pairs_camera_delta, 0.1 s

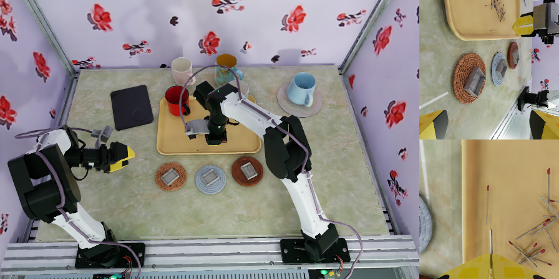R 9 6 1038, -14 53 83, -10 -85 52, 1. L -257 60 936, 85 6 52, 49 -40 -77, 67. Camera 955, 0 -51 -86

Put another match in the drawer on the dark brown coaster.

R: position x=-1 y=+0 z=+1 rotation rx=+0.1 ry=+0.1 rz=+0.0 grip=-1 | L: position x=+0 y=+0 z=+0 rotation rx=-0.1 ry=+0.1 rz=+0.0 grip=+1
